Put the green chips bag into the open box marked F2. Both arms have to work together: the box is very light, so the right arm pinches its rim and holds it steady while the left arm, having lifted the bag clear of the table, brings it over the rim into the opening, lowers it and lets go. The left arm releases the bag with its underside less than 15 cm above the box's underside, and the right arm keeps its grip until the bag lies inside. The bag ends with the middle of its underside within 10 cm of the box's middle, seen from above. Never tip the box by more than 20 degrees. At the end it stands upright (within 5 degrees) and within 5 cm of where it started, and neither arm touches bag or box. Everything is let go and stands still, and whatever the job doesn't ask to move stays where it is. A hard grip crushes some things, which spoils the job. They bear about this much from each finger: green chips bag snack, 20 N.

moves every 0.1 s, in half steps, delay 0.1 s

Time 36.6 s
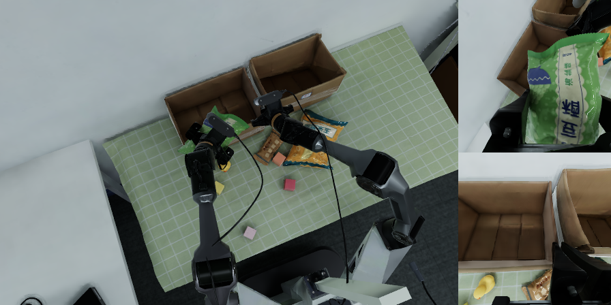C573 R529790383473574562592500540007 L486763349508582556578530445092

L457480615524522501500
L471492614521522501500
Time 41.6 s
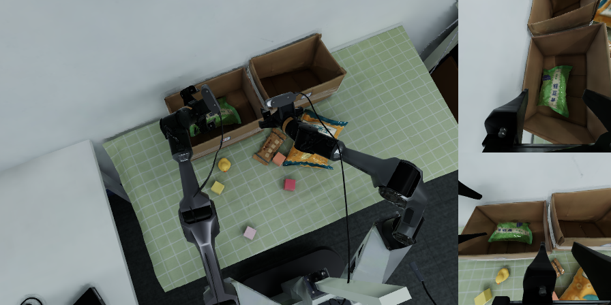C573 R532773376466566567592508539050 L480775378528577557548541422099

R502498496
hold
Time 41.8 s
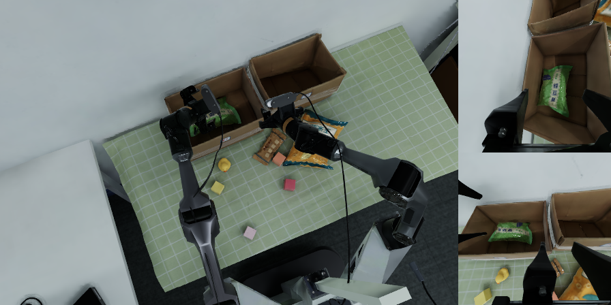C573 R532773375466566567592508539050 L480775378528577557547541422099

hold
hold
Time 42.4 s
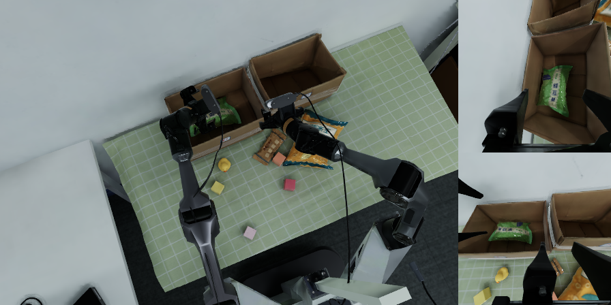C573 R532773375466566567591507540050 L480776378528577557548540422099

hold
hold
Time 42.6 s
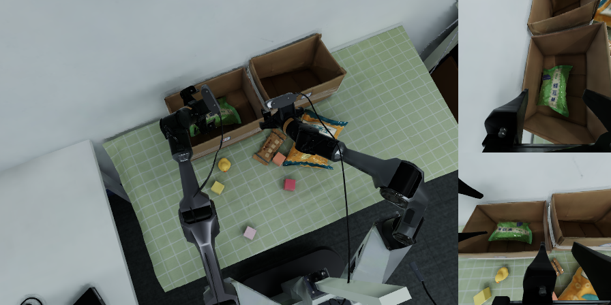C573 R533773375466566567591507540050 L480776378528577557548540422099

hold
hold
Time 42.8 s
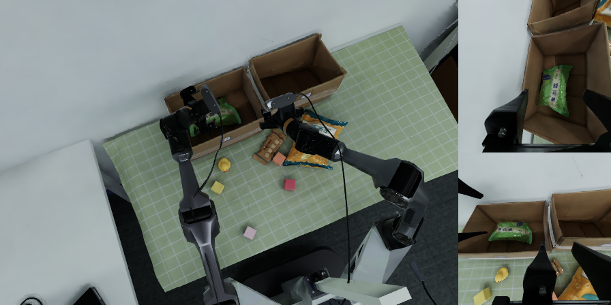C573 R533773375466566567591507540050 L480776378528577557548540422099

hold
hold
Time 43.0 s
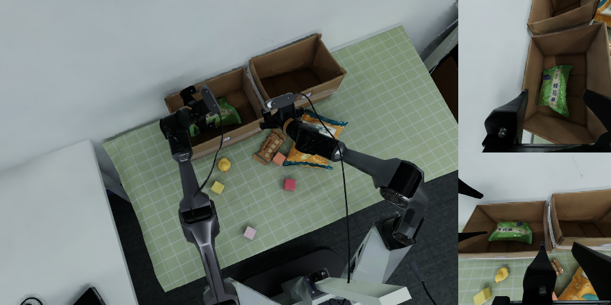C573 R533773375466566567591507540050 L480776378528577557548540422099

hold
hold
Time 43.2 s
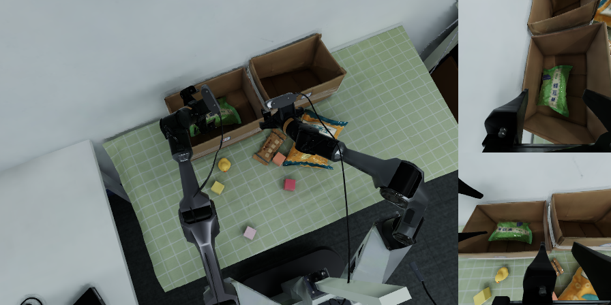C573 R533773375466566567591507540050 L480776378528577557548541422099

done
